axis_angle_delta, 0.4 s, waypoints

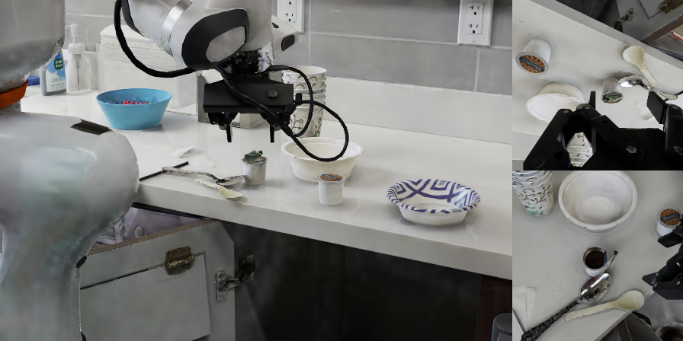R 611 89 120, 45 20 -87, -44 90 -1, 68. Camera -520 -567 491, 82 47 -31, 50 -87 0

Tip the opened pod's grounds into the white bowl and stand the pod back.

position: 8.1 3.3 -2.5; rotation: 0.43 -0.59 0.69 10.4; gripper: 6.8
